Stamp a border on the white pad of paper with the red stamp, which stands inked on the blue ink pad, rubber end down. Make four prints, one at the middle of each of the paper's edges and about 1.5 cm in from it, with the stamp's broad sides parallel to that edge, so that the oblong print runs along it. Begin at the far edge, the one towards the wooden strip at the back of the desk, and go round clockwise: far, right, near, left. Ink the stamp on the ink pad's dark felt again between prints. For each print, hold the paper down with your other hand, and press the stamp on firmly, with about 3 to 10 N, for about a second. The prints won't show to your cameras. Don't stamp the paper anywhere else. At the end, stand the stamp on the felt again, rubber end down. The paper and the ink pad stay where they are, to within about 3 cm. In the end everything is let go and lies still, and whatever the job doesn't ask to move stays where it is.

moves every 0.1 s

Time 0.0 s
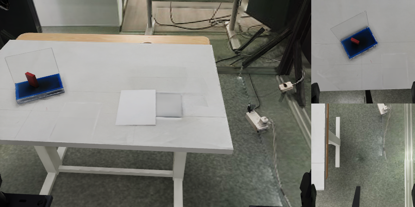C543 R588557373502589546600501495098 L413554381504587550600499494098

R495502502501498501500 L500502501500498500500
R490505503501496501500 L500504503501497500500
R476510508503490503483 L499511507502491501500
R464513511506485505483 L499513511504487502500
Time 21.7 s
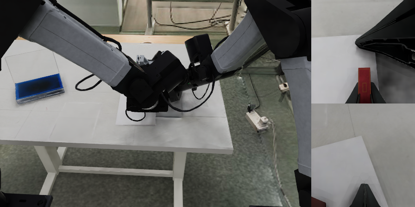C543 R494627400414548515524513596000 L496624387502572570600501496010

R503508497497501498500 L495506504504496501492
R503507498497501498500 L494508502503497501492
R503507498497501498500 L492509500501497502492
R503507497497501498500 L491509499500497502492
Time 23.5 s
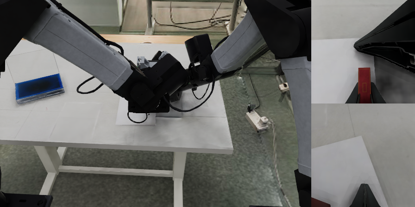C543 R494627400414548515524513596000 L496624388501569572600500498010

R503507497497501498500 L492472499
R503508498497501498500 L490456500499500502492
R503507498497501498500 L480449503501503500492
R503507497497501498500 L474443510503505497492
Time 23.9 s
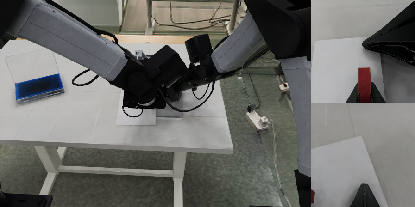C543 R494627400414548515524513596000 L493618387501572570600503496010

R503507497497501498500 L457455515504510497492
R503507497497501498500 L443473516503515499492
R503507497497501498500 L433485517503520500492
R503507497497501498500 L435483520505525498492
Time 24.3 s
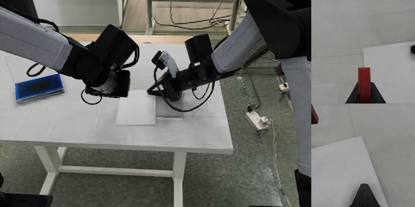C543 R494627400414548515524513596000 L469615390506575566599504488010

R503508497497501498500 L441477523507529496492
R503508497497501498500 L445473524509532495492
R503508497497501498500 L447474524510534495492
R502508497497501498500 L446477521510536496492
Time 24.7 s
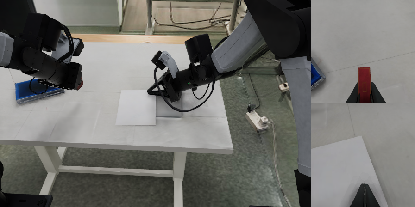C543 R494627400414548515524513596000 L442613397520576562596499471010

R502507497497501498500 L446479518510537497492
R503507497497501498500 L447481517509538498492
R503508498497501498500 L454484517510537498492
R503508498497501498500 L459487515510535498492
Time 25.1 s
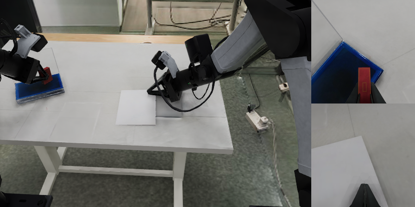C543 R494627400414548515524513596000 L421614402535575556587496452010

R503507497497501498500 L474495508509530498492
R503507497497501498500 L483500504508524499492
R503508497497501498500 L495501501508517499492
R503508497497501498500 L501501502508512499492
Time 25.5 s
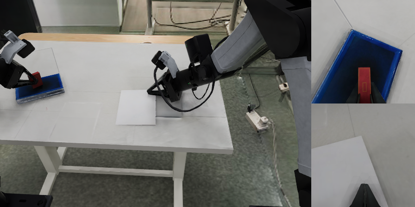C543 R494627400414548515524513596000 L412619404549573548574495433010

R503507497497501498500 L502497505508507499492
R502508497497501498500 L500497506507504500492
R503508497497501498500 L499499506506503500492
R503507497497501498500 L499502504505502500492
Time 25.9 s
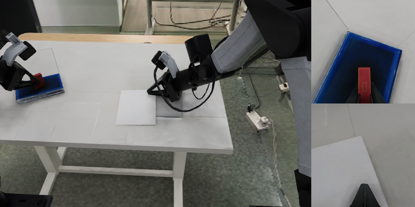C543 R494627400414548515524513596000 L412620405551571548571497430010

R503508497497501498500 L499506503504501500492
R502508497497501498500 L499510500
R503507497497501498500 L498515495498499501492
R503508498497501498500 L496520489493498503492
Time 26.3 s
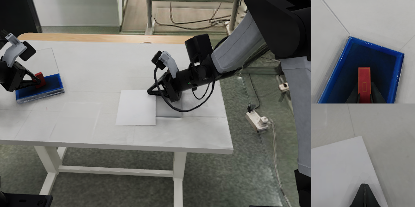C543 R494627400414548515524513596000 L413620406553568551570499429010

R503508498497501498500 L496522487491498503492
R503508497497501498500 L496523486490498503492
R503507497497501498500 L497523486491498503492
R503507497497501498500 L497522486491498503492
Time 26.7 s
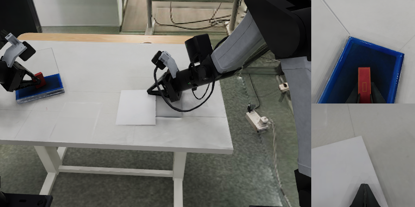C543 R494627400414548515524513596000 L413620406553568551570499429010

R503508497497501498500 L497522486491498504492
R503508497497501498500 L496522486491498504492
R503508497497501498500 L496522486491498504492
R503507497497501498500 L496523486490498504492
R502507497497501498500 L496522486490498504492
R503508497497501498500 L496522486491498504492
R503508497497501498500 L496516490494498503492
R503508497497501498500 L497510495497499502492
R502507497497501498500 L497501496498499502492
R503507497497501498500 L497493498
R503507498497501498500 L499480497498500502492
R503508498497501498500 L500467496498500502492
R503507497497501498500 L510461493500503503492
R503507497497501498500 L519456492503507503492
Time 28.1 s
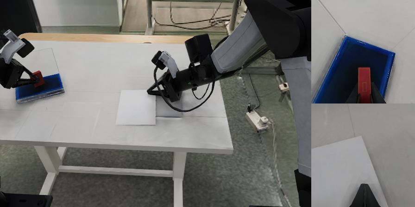C543 R494627400414548515524513596000 L414616403554570547570495429010

R502508497497501498500 L538464487504513503492
R503508497497501498500 L550474481504517502492
R503508497497501498500 L563482475504520502492
R503508498497501498500 L569487468503522501492
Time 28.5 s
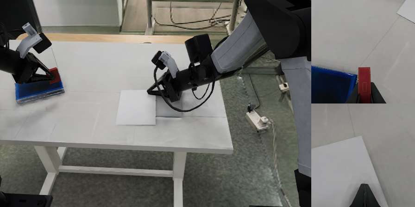C543 R494627400414548515524513596000 L431611397561570537555496417010

R503508497497501498500 L572489467503523501492
R503507497497501498500 L571489469504522500492
R503508497497501498500 L570489470504521500492
R503508497497501498500 L569488472505520500492
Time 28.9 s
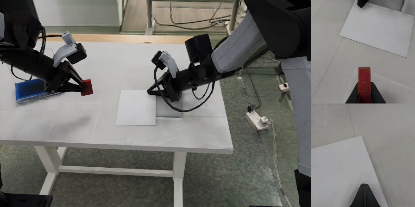C543 R494627400414548515524513596000 L457611385569571517529494404010

R503508497497501498500 L567487475505519499492
R503508497497501498500 L566487477506518499492
R502507497497501498500 L557490482505515499492
R503508497497501498500 L549494489505512498492
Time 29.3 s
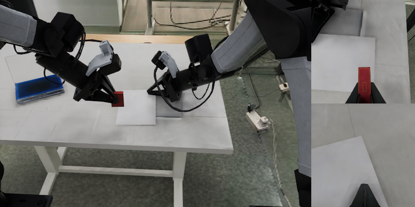C543 R494627400414548515524513596000 L476611375571571502507495400010

R503508497497501498500 L534501499505507498492
R503508497497501498500 L524506505506504498492
R503508497497501498500 L515508510506501497492
R503507497497501498500 L509511510506499497492
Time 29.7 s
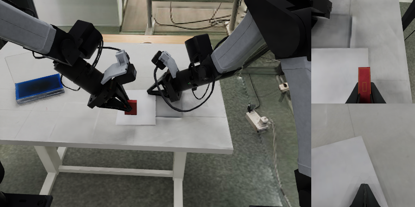C543 R494627400414548515524513596000 L484616372570571496499495400010

R503508497497501498500 L505509508505499498492
R503508497497501498500 L504504507505499498492
R503508497497501498500 L505499508505499498492
R503508497497501498500 L505498507505499498492
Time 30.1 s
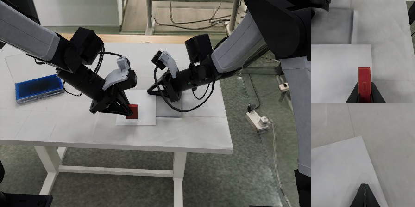C543 R494627400414548515524513596000 L485621373571571497500496400010

R503508497497501498500 L504501505504499498492
R503508497497501498500 L503502504503500498492
R503508497497501498500 L503503504503500498492
R503508497497501498500 L504502505504500498492
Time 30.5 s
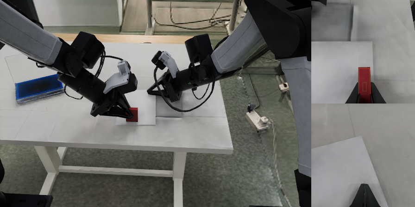C543 R494627400414548515524513596000 L485624373571571497500496400010

R502508497497501498500 L504502505504500498492
R502508497497501498500 L503503505504500498492
R503508497497501498500 L503503504503499499492
R503508498497501498500 L501504502
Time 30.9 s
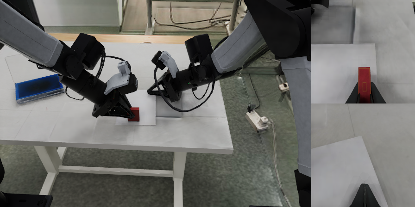C543 R494627400414548515524513596000 L486624374572569498499498400010

R503508497497501498500 L500504502
R503507497497501498500 L500504502
R503508497497501498500 L500503501
R503508497497501498500 L499503501
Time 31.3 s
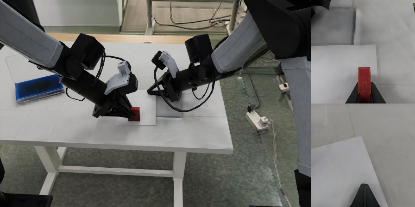C543 R494627400414548515524513596000 L486624374573568498499499400010

R503508497497501498500 L499504501
R503508497497501498500 L499503501
R503507497497501498500 L499503501
R503507497497501498500 L499503501
R503508497497501498500 L499503501
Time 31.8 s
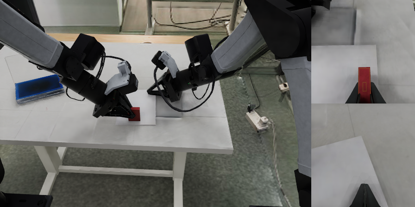C543 R494627400414548515524513596000 L486624374573568499500499400010

R503508497497501498500 L499503501
R503508497497501498500 L499503501
R503508497497501498500 L499503501
R503508497497501498500 L499503500
R503508497497501498500 L498503500
R503507497497501498500 L498494500
R502508497497501498500 L498486499
R503508497497501498500 L496469500
R503507497497501498500 L494454502
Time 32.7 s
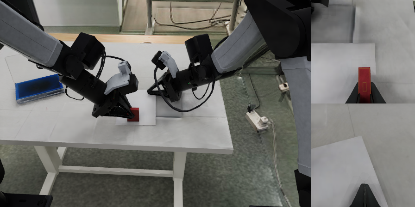C543 R494627400414548515524513596000 L485623373571571498501497400010

R503507498497501498500 L486447508501496499492
R503508497497501498500 L479446514503493497492
R503508497497501498500 L459462520502488497492
R503508497497501498500 L446474525502485498492
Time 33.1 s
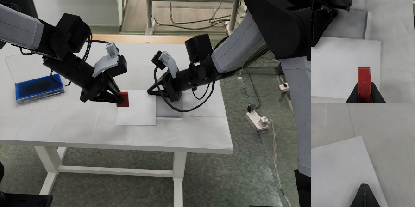C543 R494627400414548515524513596000 L476613378570572506511497401010

R503508497497501498500 L436480529502482497492
R502507497497501498500 L432482529503481497492
R502508497497501498500 L431482528504482496492
R503508497497501498500 L432482528505482496492
